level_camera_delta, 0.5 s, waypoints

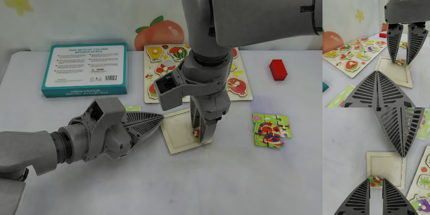R 108 560 295, 9 99 -6, -31 9 95, 36. L 9 564 327, 72 47 51, 57 1 -82, 0. Camera 584, 2 84 54, 100 -3 0

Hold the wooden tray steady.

R500500502501500499498 L498504498499499501500
